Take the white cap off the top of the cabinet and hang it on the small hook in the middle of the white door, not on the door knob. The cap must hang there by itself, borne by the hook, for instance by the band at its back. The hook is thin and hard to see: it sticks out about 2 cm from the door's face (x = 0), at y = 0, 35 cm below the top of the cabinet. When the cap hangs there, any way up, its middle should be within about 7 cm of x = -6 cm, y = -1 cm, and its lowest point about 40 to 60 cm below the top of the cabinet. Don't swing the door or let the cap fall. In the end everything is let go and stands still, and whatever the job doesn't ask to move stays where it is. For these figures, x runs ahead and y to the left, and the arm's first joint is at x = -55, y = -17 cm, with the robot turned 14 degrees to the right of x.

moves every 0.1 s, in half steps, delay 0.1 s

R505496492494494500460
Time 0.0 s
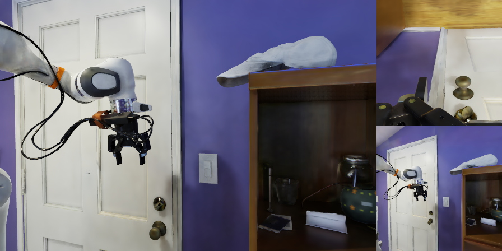C501 R451541430509599506407506536087e353465349

R509492485486488501460
R519484467474478502460
R530474456462468503464
R540462447452460504474
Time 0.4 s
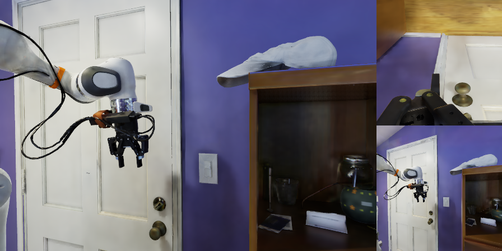C501 R452540426508600498404508528054e355464351

R549454444445454506484
R555450442441452509494
R557446444441452511500
R559442445439454511500
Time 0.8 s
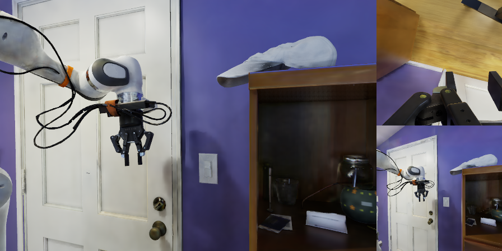C501 R458535416509596474401510503038e360461357

R558440447439454513500
R560436449437454513500
R560432451437454515500
R560430453437456515500
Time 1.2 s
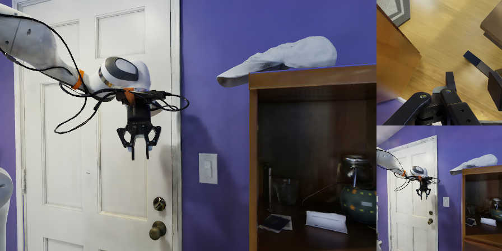C501 R466528408513585449402502478038e366459365

R560428455438458517500
R560424457438460517500
R559422461438460519500
R559420465436462519500
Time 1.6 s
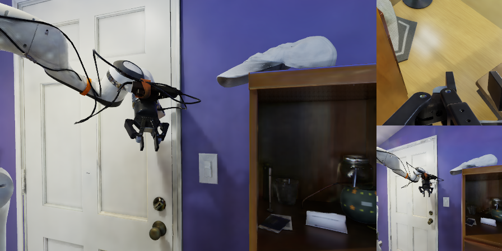C501 R474519400521567429410485459038e370458372

R559418467436464521500
R561418471436464521500
R560416475434466521500
R562416479434468521500
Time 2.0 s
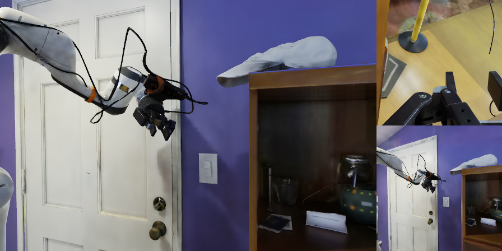C501 R483509394531545416421463451038e373458376

R560416483434470521500
R559418485434470523500
R557418487432472523500
R557420487432474523500
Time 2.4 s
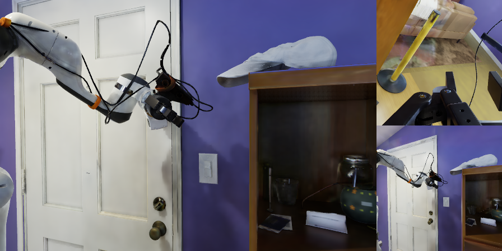C501 R493497393542520412434440455038e375458379

R557420487432474523500
R559422489432476523500
R563426493434474523500
R562432497438476523500
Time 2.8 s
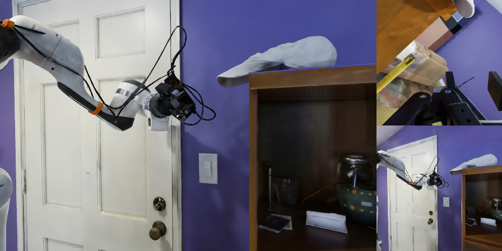C501 R502485392552494415446421472038e375458379

R556438497442478523500
R546446498450482520500
R536452499457484517500
R524462498467486513500
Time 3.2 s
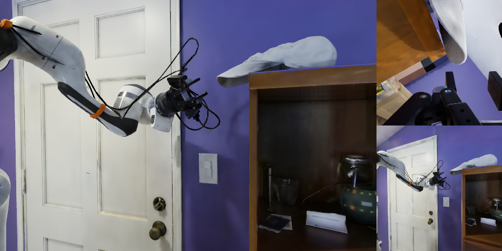C501 R510478392560477424455411491038e375458379

R514470497475488510500
R506480495485492509500
R500486494492494505500
R498488494496496504500
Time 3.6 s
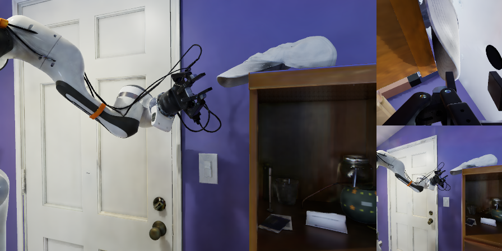C501 R512475392563473428458409498038e375458377

R498490496496496504500
R500490496496496504500
R500490496496496504500
R498492494
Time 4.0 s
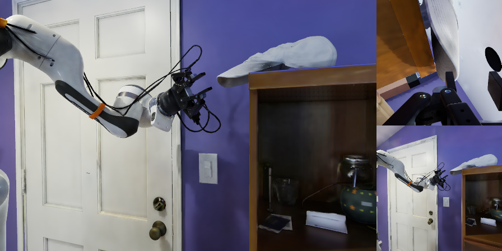C501 R512475393564472428459409499038e374458377

R498494494
R498496496
hold
hold
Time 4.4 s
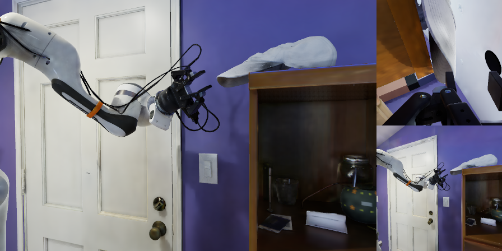C501 R512474392565472429460408499038e373458375

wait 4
R506516496502500498500
R509532491
R522526476
R535512463
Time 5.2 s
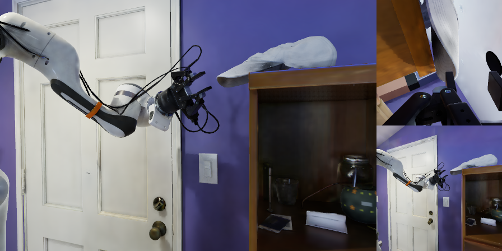C501 R512476390565473429461408499038e373458375

R550496450502498494500
R557484442504500494500
R554480450504500494500
R549480464504500494500
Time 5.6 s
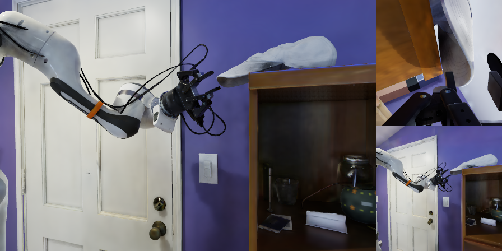C501 R518475382566473430462408499038e373458374

R540484479504500494500
R533490489502500494500
R526494498502500494500
R522496502502500494500
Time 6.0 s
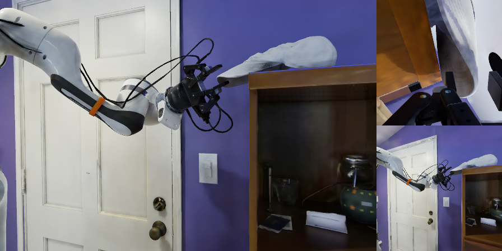C501 R521474378566473430461408499038e374458374

R518498503502500494462
R516498503502500494462
R516498503504500494465
R514498503502500494475
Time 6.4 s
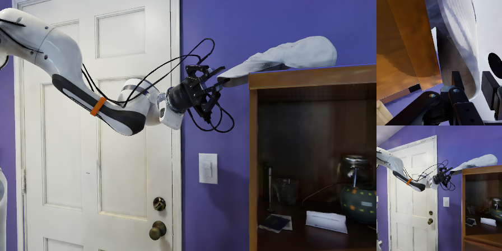C501 R522473378566473430460408499015e375458375

R510500503502500496485
R506502500502500498491
R502506500502500500491
R498506500502500502491
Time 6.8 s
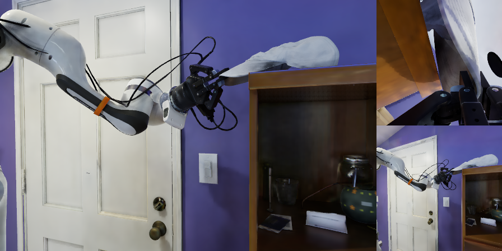C501 R524472379565472430458409498009e376458376

R496508500
R496508500
R496508500
R496508500
R494488500
R492468499
R486448503
R478428504
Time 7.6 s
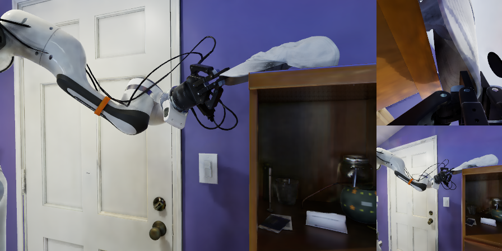C501 R524472379566472430458409497009e376458376

R476434504
R476448502
R480464500
R484474501
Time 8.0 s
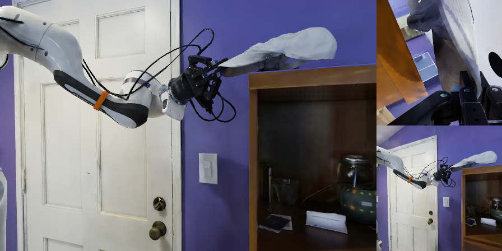C501 R523466379566473430458409496009e374458374

R486478501
R486478501
R486478501
R488482499
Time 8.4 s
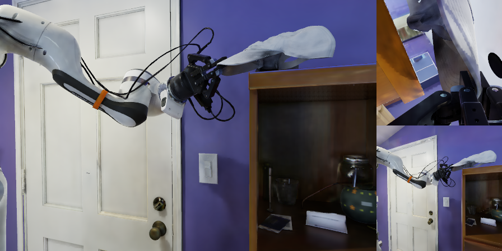C501 R522465380566473430459409497009e373458374

R492490499
R496496500
hold
hold
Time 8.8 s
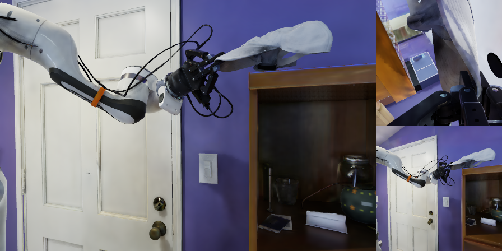C501 R521463379566473430460409497009e372458373

hold
R485502515501502492492
R468500529503500486492
R437504559508498475492
R411510581513494465492
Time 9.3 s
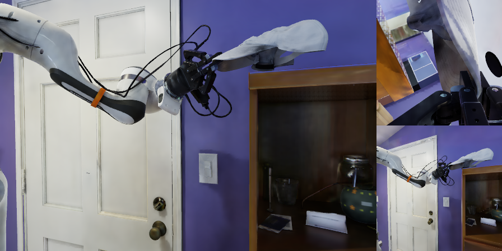C501 R518462383565471429456410497009e372458373

R384522599515490459492
R367532608517488457492
R357546605519484457492
R353556601519484459492
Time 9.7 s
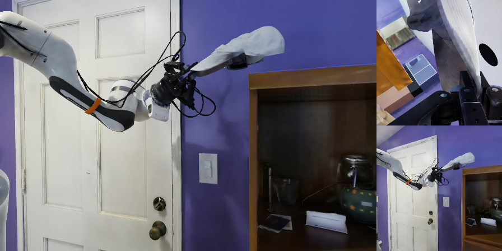C501 R501466401562465429441420488009e370457375

R356566593519482461492
R359574587519482463492
R365582583519480467492
R369590582517480469492
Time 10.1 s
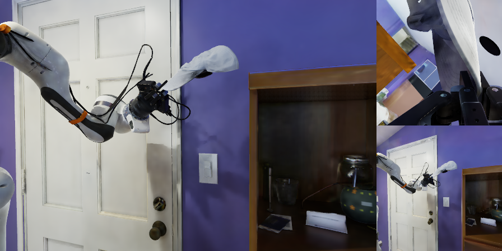C501 R479476416562463431432431476009e368457378

R371596582516478471492
R373600582516478471492
R373602580514478473492
R375604578514478473492
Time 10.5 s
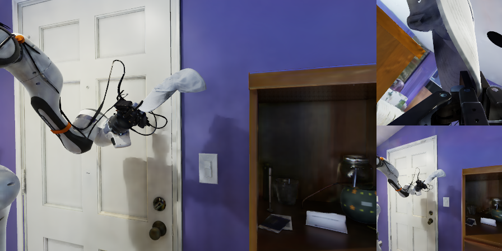C501 R458491429566462435429440463009e369458385

R375606576514476475492
R376608574514476477492
R374608572514476477492
R374608572514476479492
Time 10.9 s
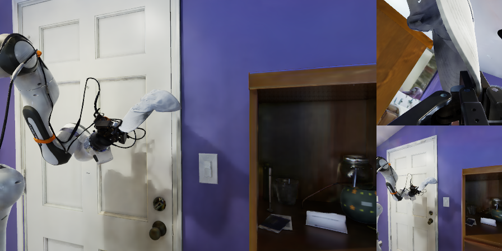C501 R438507439571461441430447451009e369459397

R374610574514476479492
R373612576514474481492
R371614576514474481492
R369618576516476481492
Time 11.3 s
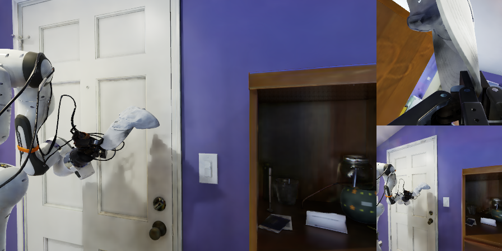C501 R418523449577460450436453439009e368465412

R369620576516476481492
R369622576515476483492
R371624578515476483492
R371626578515476483492
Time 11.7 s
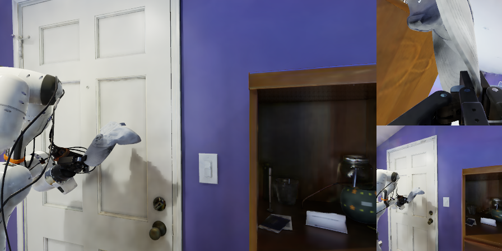C501 R398540459582459459444459428009e363476430

R373628578515474483492
R375630580515476485492
R379632583515476485492
R385632587515476485492
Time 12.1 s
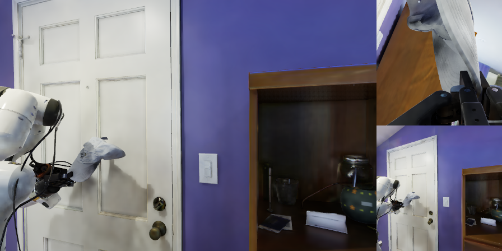C501 R379559470586459470454463419009e354493444

R396626590515476485492
R408618593515476487492
R425600582515480487492
R438584573515482489492
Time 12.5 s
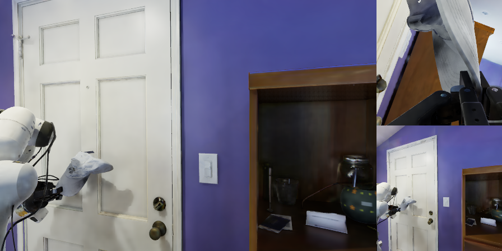C501 R364576481589459480465467412009e342511451

R457562559513488489492
R470544548509492491492
R483522535507496491492
R494510526507498493492
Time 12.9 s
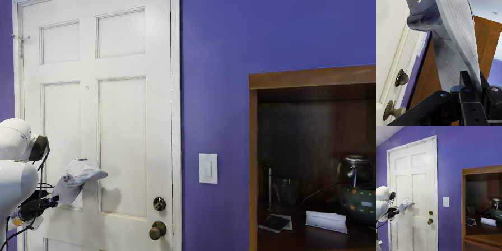C501 R357585486589458484469470410009e337522452

R500500520505498492492
R503496516504498494492
R505496514505498492492
R505496514505496492492
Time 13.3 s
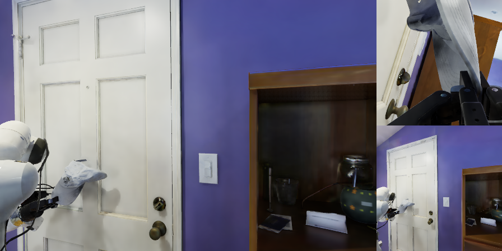C501 R357585487589458483469471410009e336524452

R505500512502498494492
R502502506
hold
hold
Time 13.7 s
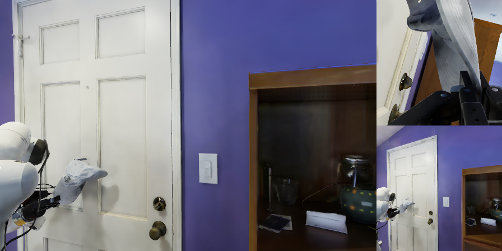C501 R358585489588455483469473409009e336525452

hold
hold
hold
hold
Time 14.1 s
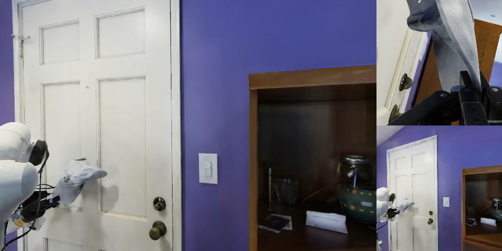C501 R357585489588455483469473409009e336526452

hold
R509496519498498498492
R515492537
R517496543
R515504541
R511512533
